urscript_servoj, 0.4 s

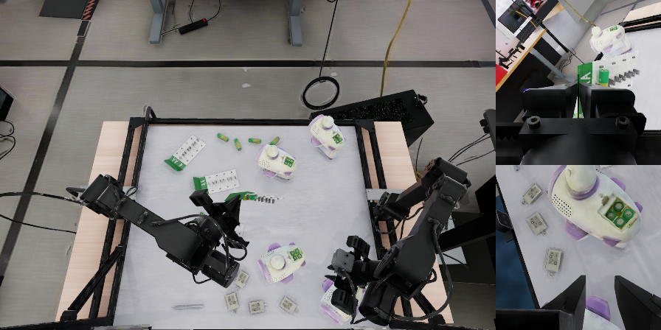R joints 54 90 83 -68 27 76, -217 -205 216, 9 50 -86, 90 -40 -14, 20. L joints -29 112 108 -75 -74 142, -49 40 313, 81 -52 -26, -56 -55 -62, 1. Camera -287 16 1031, 42 0 -91, 1 -100 1
servoj([0.9431, 1.5789, 1.4438, -1.1912, 0.4715, 1.3352]) # right
rq_move(191) # right
servoj([-0.5128, 1.9614, 1.8803, -1.3069, -1.2950, 2.4782]) # left
rq_move(251) # left

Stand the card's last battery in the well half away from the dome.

servoj([0.7204, 1.7084, 1.5993, -1.1189, 0.6435, 1.6393]) # right
rq_move(197) # right
rq_move(255) # left
